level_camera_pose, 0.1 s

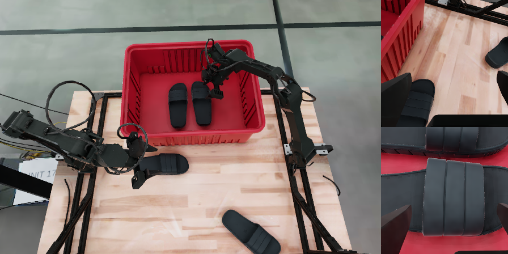R 65 936 631, -49 87 -8, -9 5 99, 79. L -121 755 234, 81 58 12, 26 -16 -95, 80. Camera 1033, -1 90 43, 100 1 0
R516734408451587492491505599079 L470689309581558512526484405080

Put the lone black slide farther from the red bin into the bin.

R517731408451587491491505599080
